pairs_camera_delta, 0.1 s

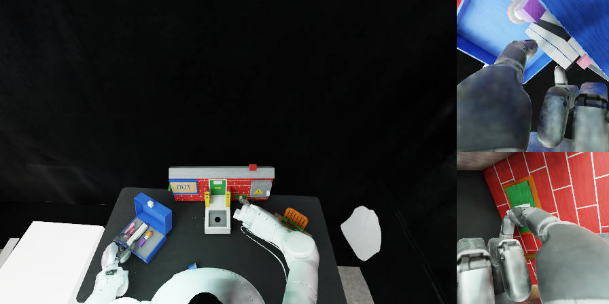R 75 278 1302, -57 -32 76, -38 -71 -59, 0, tips -43 -89 190, -43 -93 190, -26 -72 102, -8 -80 92, 10 -88 83. L -470 423 1100, 39 -21 90, -88 -38 29, 36, tips -47 75 194, -46 121 194, -23 77 100, -6 82 91, 13 89 80. Camera 1183, 3 -68 -73

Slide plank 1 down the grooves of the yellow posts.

R: position x=+0 y=-2 z=+0 rotation rx=+0.4 ry=+0.0 rz=+0.0 | L: position x=+3 y=+3 z=+10 rotation rx=-0.1 ry=-0.3 rz=-0.4 grip=-1 thumb thumb_x=+0 thumb_y=+0 thumb_z=+0 index index_x=+0 index_y=+0 index_z=+0 ring ring_x=+0 ring_y=+0 ring_z=+0
